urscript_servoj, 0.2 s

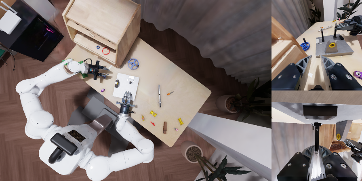R joints -21 -48 -47 -107 -137 46 70, 420 -72 120, 92 40 -2, -40 92 0, 11. L joints 68 -28 -50 -97 -32 9 -40, 461 154 125, 42 -72 -55, -90 -38 -19, 25. Camera 429 -148 1280, 4 3 -100, 58 -81 0
servoj([-0.3684, -0.8306, -0.8286, -1.8711, -2.3883, 0.8085, 1.2160]) # right
rq_move(222) # right
servoj([1.1796, -0.4971, -0.8787, -1.6892, -0.5522, 0.1563, -0.6914]) # left
rq_move(181) # left

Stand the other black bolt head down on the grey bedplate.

servoj([-0.4527, -0.8156, -0.7464, -1.8417, -2.4359, 0.7950, 1.2097]) # right
rq_move(255) # right
rq_move(178) # left
